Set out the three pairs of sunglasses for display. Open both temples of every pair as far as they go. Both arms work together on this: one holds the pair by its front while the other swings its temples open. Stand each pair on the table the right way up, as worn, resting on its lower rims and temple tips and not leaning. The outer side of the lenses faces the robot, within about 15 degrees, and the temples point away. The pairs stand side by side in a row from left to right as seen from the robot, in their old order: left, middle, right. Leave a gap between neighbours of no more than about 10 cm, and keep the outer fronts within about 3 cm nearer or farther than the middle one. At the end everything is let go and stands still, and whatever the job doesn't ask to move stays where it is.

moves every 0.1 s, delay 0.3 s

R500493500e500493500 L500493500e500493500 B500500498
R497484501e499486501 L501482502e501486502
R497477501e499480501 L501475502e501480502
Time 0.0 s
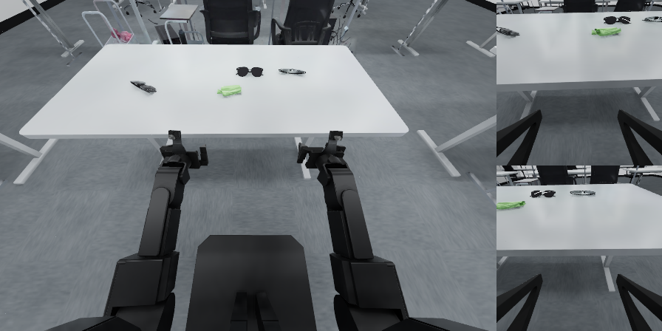C560 R558606333497534594600503502099e571605213 L445610334501539592600501498099e434605213

R498472501e499474500 L501471501e501474501
R498468501e499470500 L501466501e501470501
R498464500e499466500 L501463501e501466501
R498461500e499462500 L501460501e501462501
R498457501e499458500 L501457501e501458500
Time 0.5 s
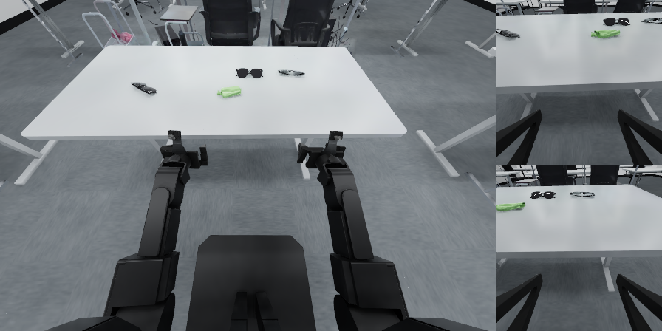C560 R561608338497534594600503502099e574607217 L448612338501539592600501498099e437607218

R498456502e498454500 L501454502e501454500
R498455502e499450499 L501454502e502450500
R498454503e498446499 L502453503e503446499
R498455502e498442497 L502452504e503442499
R497455502e498438496 L502451505e503438499
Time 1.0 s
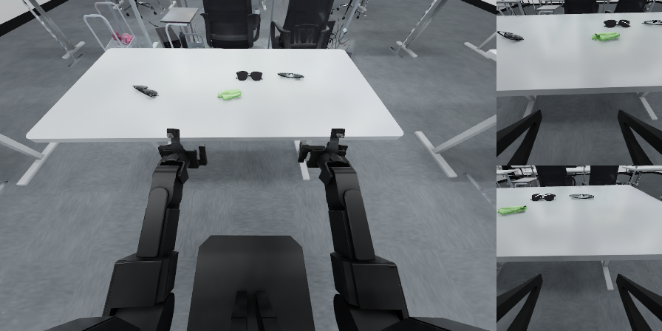C559 R562602339497536593600503502099e575605219 L448607338499541591600502500099e438604219

R497455502e498434495 L503451504e504435498
R496462502e497437494 L503458504e506438496
R497469503e496440492 L503466504e507441495
R497469502e495436491 L502465504e507437494
R497472501e495439491 L502468503e507440494
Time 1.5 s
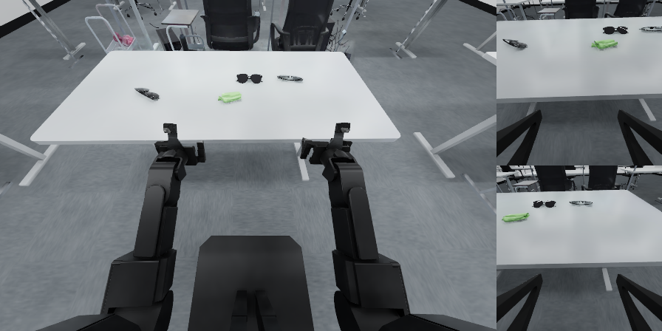C560 R560599339497535594600503502099e574607221 L446604338499541591600502500099e435606220

R497467501e495435491 L502464503e507436494
R497471501e495438491 L502467503e507439494
R497467502e495434491 L502463503e507435494
R497470501e495437491 L502467503e507438494
R497473502e495440491 L502469504e507441494
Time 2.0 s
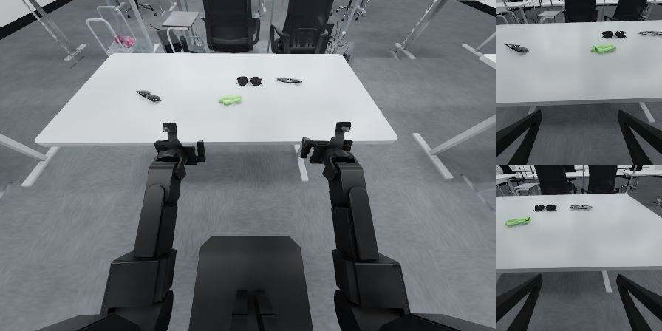C559 R563599337497535594600503502099e577607219 L449604336499540592600502500099e437606218

R497469502e495436491 L502465503e507437494
R497472501e495439491 L502468503e507440494
R497474501e495441491 L502470503e507442494
R497477501e495444491 L501474503e507445494
R497481501e495447491 L502475502e507448494
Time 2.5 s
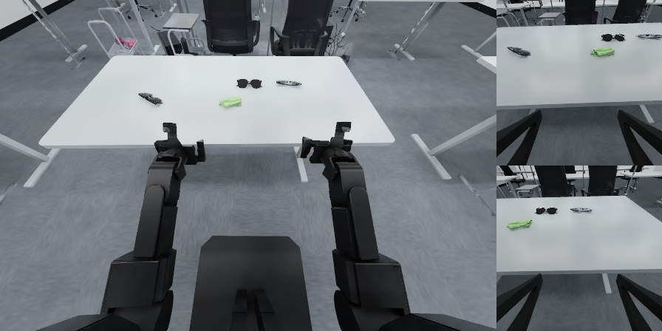C560 R562600339498535594600503501099e575607220 L448605339500540592600502499099e436607221

R497482501e495450492 L501479502e507451494
R497482500e495453493 L501482501e506454494
R498483500e496456493 L501482501e505456494
R499484499e496459493 L501482500e505459495
R499485499e497462493 L501483500e505462495
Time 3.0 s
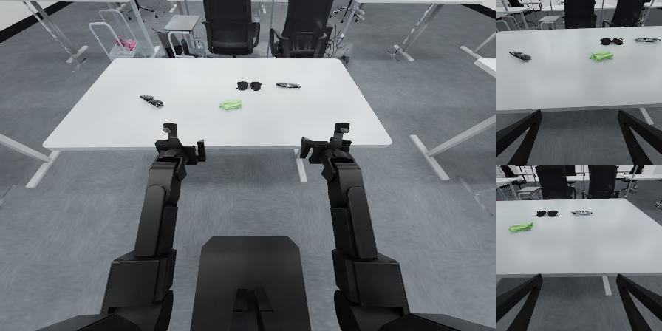C560 R562605335498533594600503501099e575612216 L449610336501538592600502498099e436611217

R500484499e497465494 L501484500e505465496
R500483500e497468496 L500484500e504468497
R500483500e497471497 L499483500e503471497
R499484500e497474497 L499484499e502474497
R500483500e498477498 L500485498e501477497
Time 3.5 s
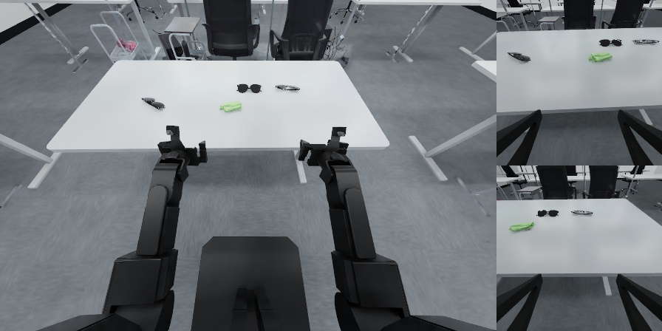C560 R557603338496533594600502503099e571606218 L445606338501538593600501499099e433605218

R500483500e499480499 L500486498e501480497
R501484500e499483499 L500487498e501483498
R501487500e499486499 L500489499e501486498
R501490500e499489499 L500492499e500489498
R501493500 L500495499
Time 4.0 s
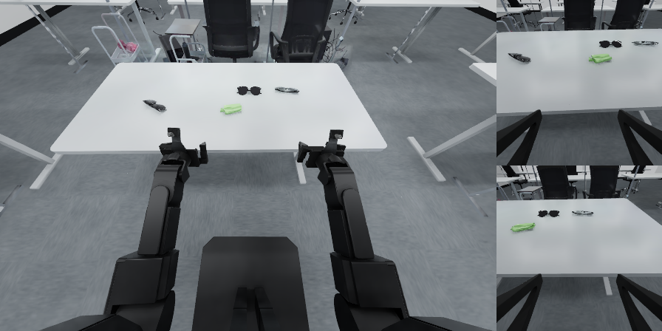C560 R560606338497534594600503502099e573607218 L448609339502538593600501498099e435607219

R501495501 L501497499
R501497501
R501497501
R501497501
R501497501
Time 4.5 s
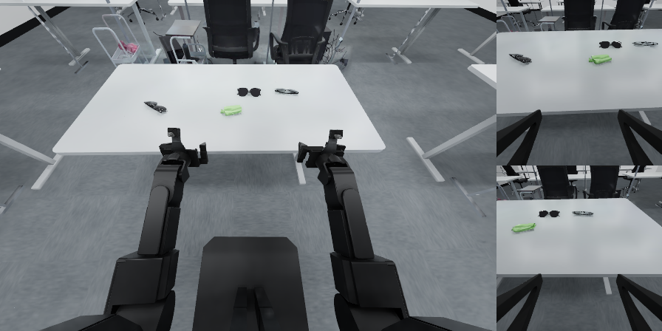C560 R562609335496535594600503503099e576610215 L450612336501539592600501498099e438609216

R501497500
R501498500
R501498500
R501498500
R501498500
B505501500
B510502500
B515502500
B518503500
B520504500
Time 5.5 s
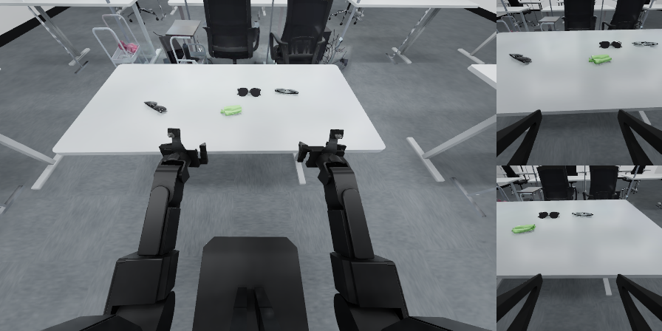C560 R563609336497534594600503502099e576610216 L450612336501539592600501498099e438609217

B520504500
B520504500
B520504500
B520504500
B520504500
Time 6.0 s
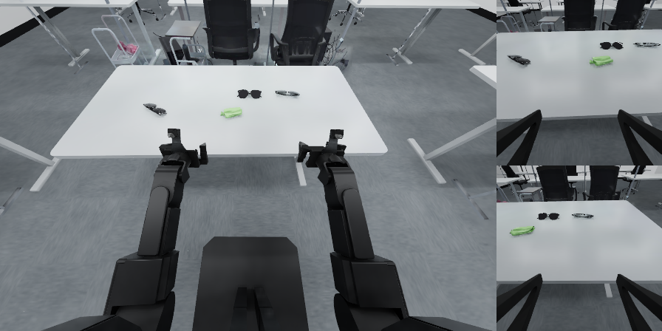C560 R562607340496534594600503504099e577607220 L450610339500539592600501500099e440607219

B520504500
B520504500
B520504500
B520504500
B520504500
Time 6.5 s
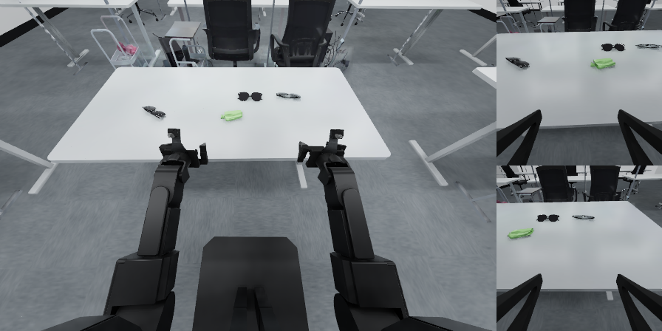C559 R561605339497534594600503503099e575606219 L449609339501539592600501499099e437606220

B520504500
B520504500
B520504500
B520504500
B520504500
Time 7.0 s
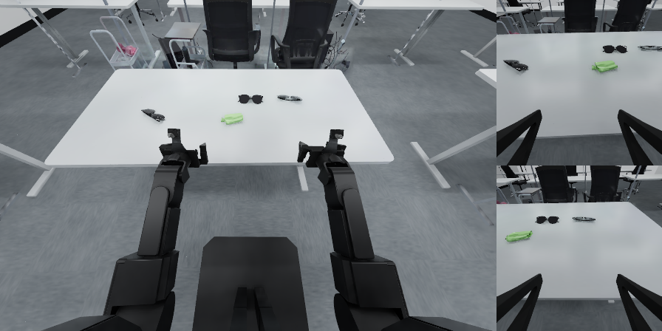C560 R561608343497534594600503502099e573609223 L448612344502539592600501498099e436608224

B520504500
B520504500
B520504500
B520504500
B520504500
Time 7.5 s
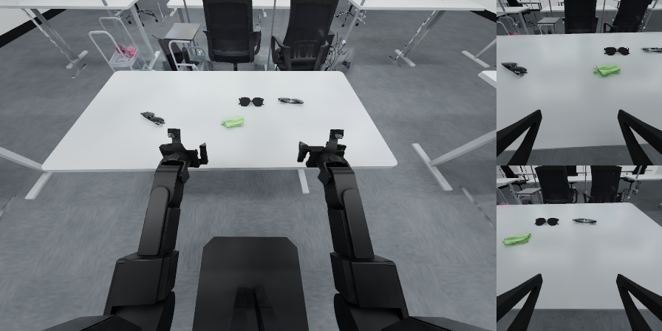C560 R559606338496534594600503503099e573607218 L447610338500539592600501499099e436607218

B520504500
B520504500
B520504500
B520504500
B520504500
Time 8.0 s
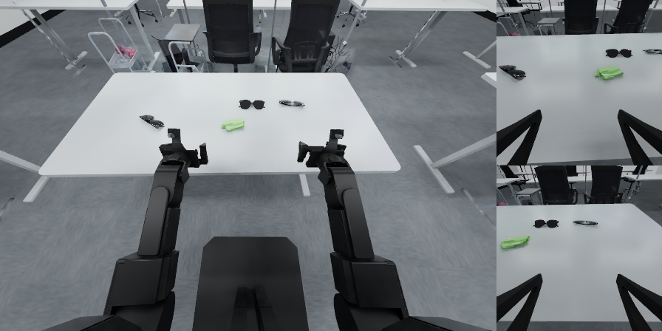C560 R560607336497534594600503503099e573608216 L447610336501539592600501499099e436607216

B520504500
B520504500
B520504500
B520504500
B520504500
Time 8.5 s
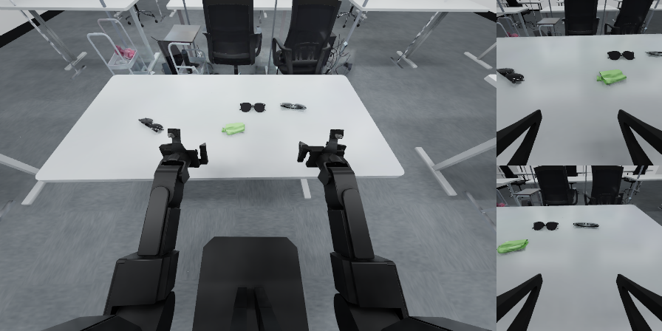C559 R556608342497534594600503502099e569609221 L444612342501539592600501498099e432608222

B520504500
B520504500
B520504500
B520504500
B520504500
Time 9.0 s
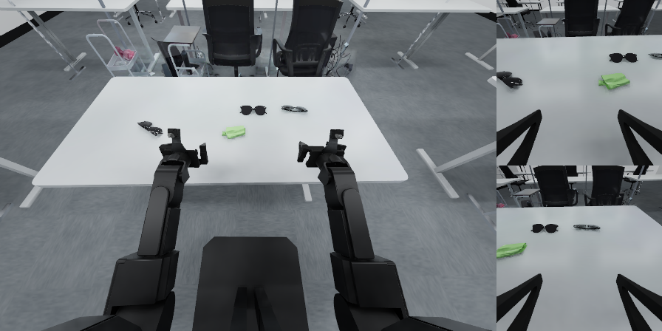C559 R563607338498534594600503501099e575608218 L451611340502539592600501497099e438607220

B520504500
B520504500
B520504500
B520504500
B520504500
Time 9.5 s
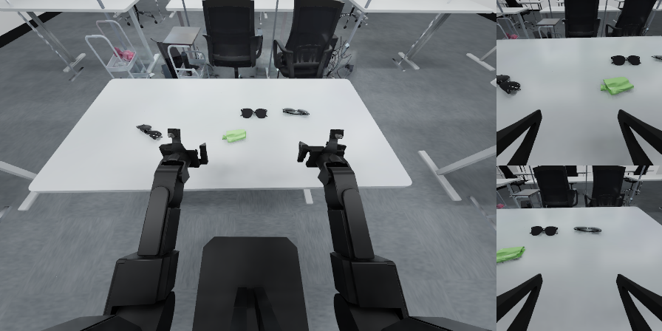C560 R562607338496534594600503503099e576607218 L449610338500539592600501499099e438607218

B520504500
B520504500
B520504500
B520504500
B520504500
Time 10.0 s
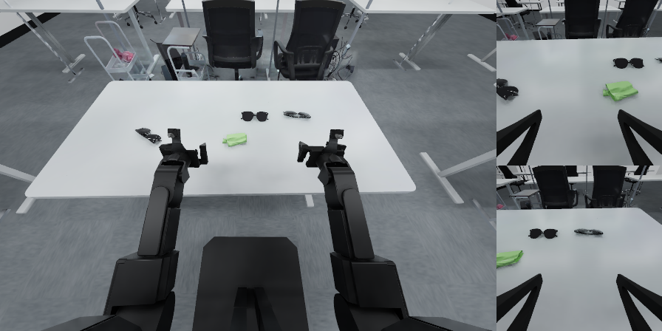C560 R559606338497534594600503502099e572607218 L446609339501539592600501498099e434606219

B520504500
B520504500
B520504500
B520504500
B520504500
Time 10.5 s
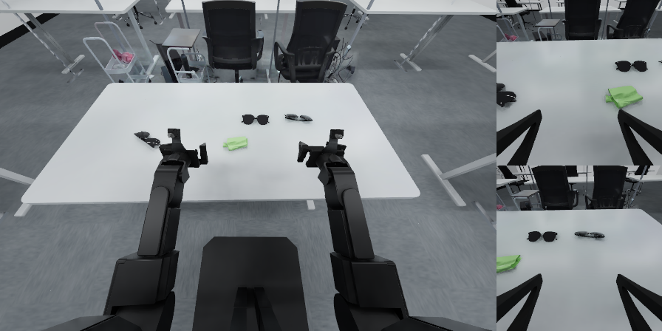C560 R562611336497534594600503502099e575612216 L449615337501539592600501498099e437612217

B520504500
B520504500
B520504500
B520504500
B520504500
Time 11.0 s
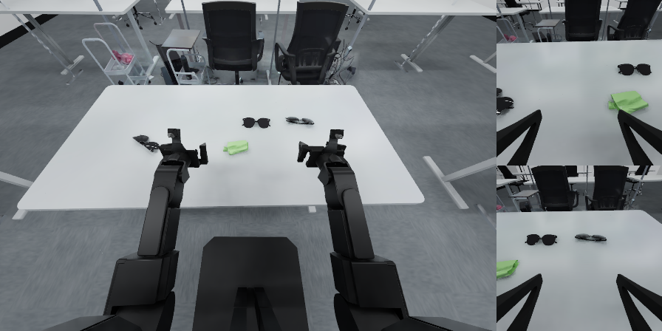C560 R559606338497534594600503502099e571607218 L446610339502539592600501498099e434607219

B520504500
B520504500
B520504500
B520504500
B520504500
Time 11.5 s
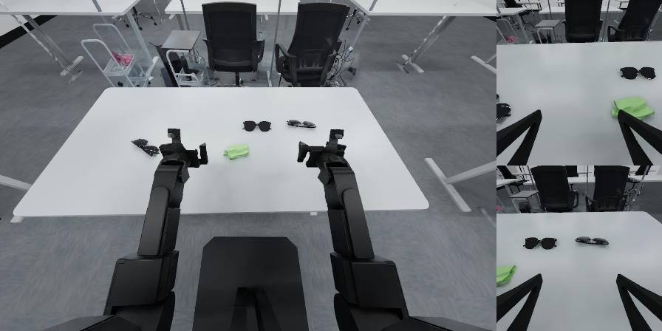C561 R564609335498534594600503501099e576609215 L452612337502539592600501497099e439609217

B520504499
B520504500
B520504500
B520504500
B520504500
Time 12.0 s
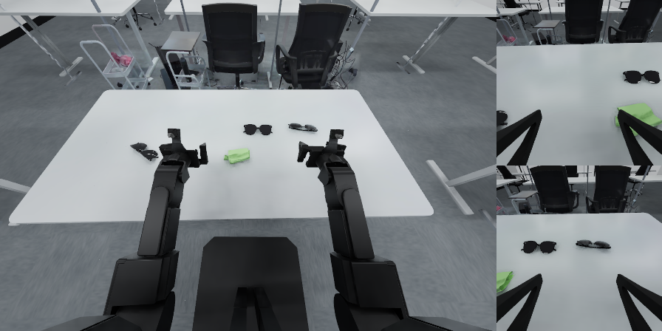C560 R562606332498534594600503501099e573607212 L449610334502539592600501497099e436607214

B520504500
B520504500
B520504500
B520504500
B520504500
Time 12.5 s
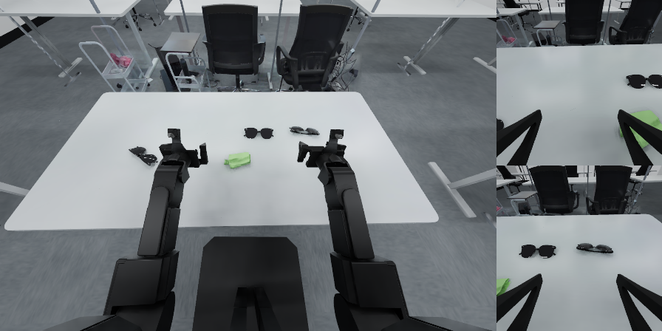C560 R563607338497534594600503502099e576607218 L450610339501539592600501498099e438607219

B520504500
B520504500
B520504500
B520504500
B520504500
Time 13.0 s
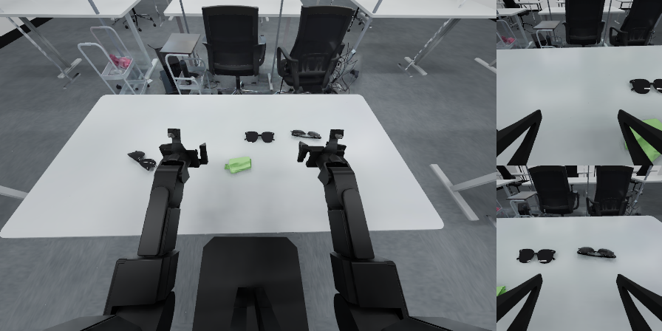C560 R559603341497534594600503503099e573604220 L447606341501539592600501499099e435603221

B520504500
B520504500
B520504500
B520504500
B521504500
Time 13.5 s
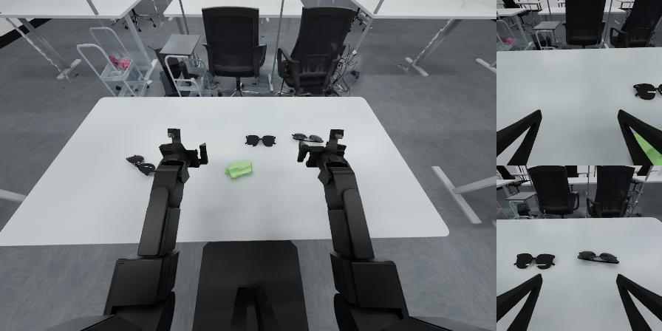C560 R562608337496534594600503503099e576609217 L450612337500539592600501499099e439608217

B521504500
B520504500
B520504500
B520504500
B520504500
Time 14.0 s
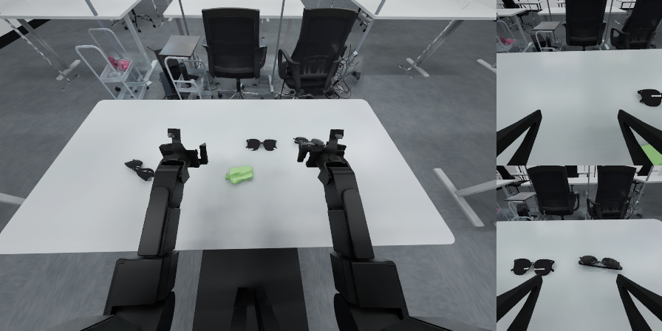C560 R561607338497534594600503502099e573608218 L448611339502539592600501498099e436608219

B520504500
B520504500
B520504500
B520504500
B520504500
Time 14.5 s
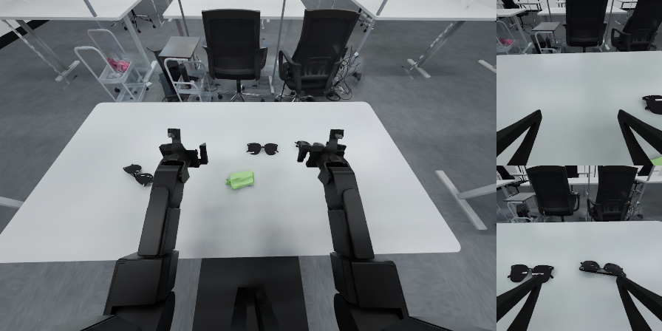C560 R559608337498534594600503502099e572609216 L447611338502539592600501498099e434608218

B520504500
B520504500
B520504500
B520504500
B520504500
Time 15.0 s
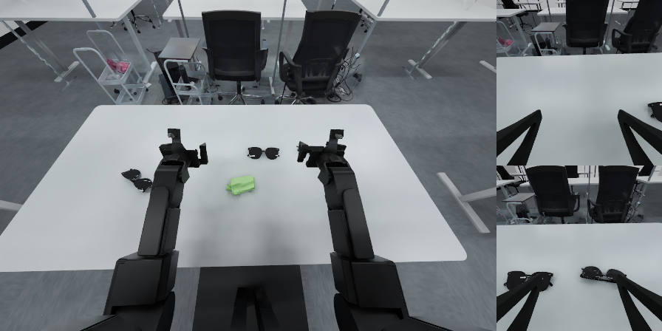C560 R563607337496534594600503503099e577608217 L451611337500539592600501499099e440607217

B520504500
B520504500
B520504500
B520504500
B520504500
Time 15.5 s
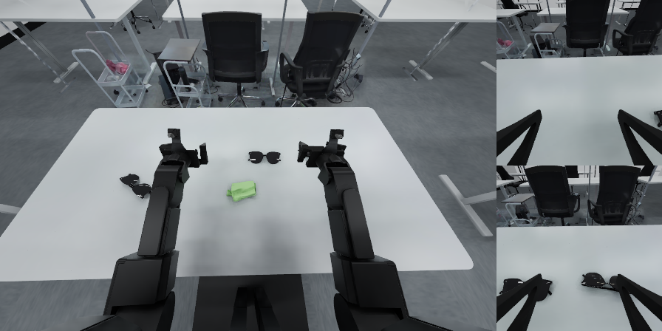C560 R560607337496534594600503503099e575608217 L448611336500539592600501500099e438608216

B520504500
B520504500
B520504500
B520504500
B520504500
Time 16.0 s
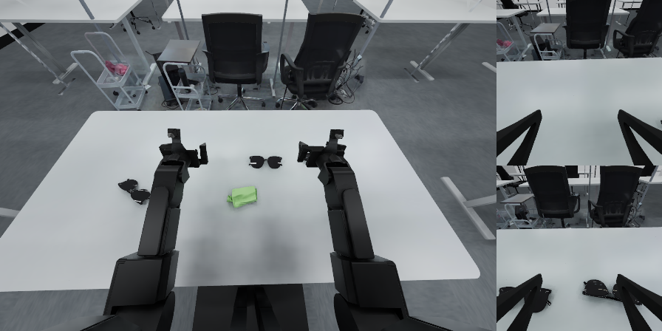C560 R559607337496534594600503503099e573608217 L447611337501539592600501499099e436608217

B520504500
B520504500
B520504500
B520504500
B520504500
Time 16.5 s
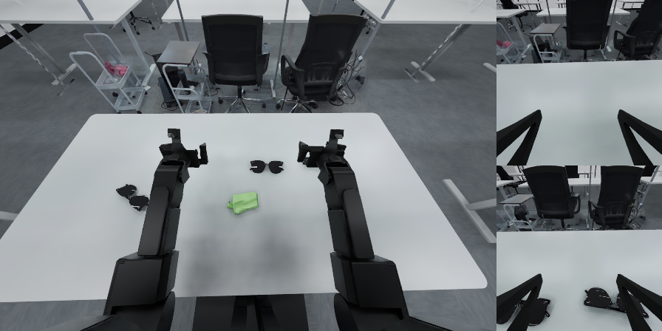C560 R560606339496534594600503503099e574607218 L448610338501539592600501499099e437607218

B515503500
B510502500
B506502500
hold
hold
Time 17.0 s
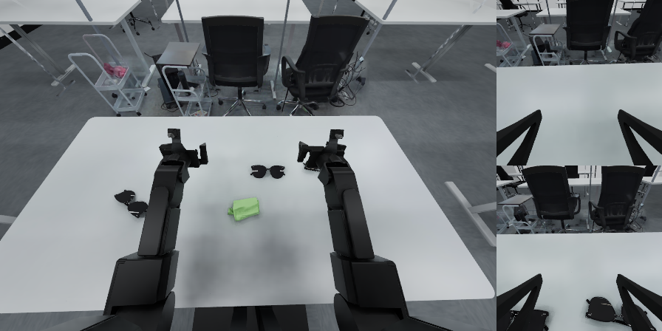C560 R564605333497534594600503502099e576606213 L451609334501539592600501498099e439606214

hold
hold
R494503498497494495460 L487496500493501503460
R488507496494488491460 L474493500486502506460
R486507495494484488471 L464481503486503508460
R487506496494484487491 L461472508488502508480
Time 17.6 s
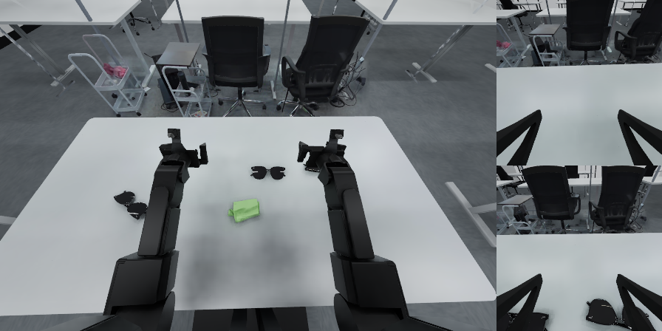C560 R563606332495536593600502504086e578605213 L451612332502545589600502497086e436605215

R485506496494484488500 L471475506489505507500
R483504498495484488500 L477481504488507507500
R485505498494484488500 L484483503489509508500
R486507497494484488500 L491483505490511507500
R486507497494484488500 L499487504490513506500
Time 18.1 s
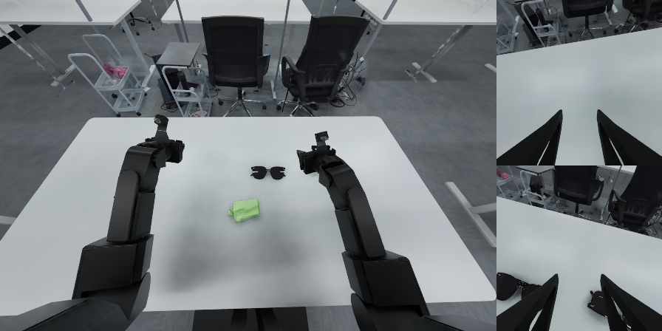C560 R555611329480550585594485531056e588603216 L437607331501570572598512487044e422600224

R486510496493484488500 L504490504490514505500
R486511496493484488500 L506493504490515505500
R488512497493484488500 L507493504491515505500e469472525
R488513496493484488500 L510493503492515505500e468469526
R489513497493485487500 L509495502491516507500
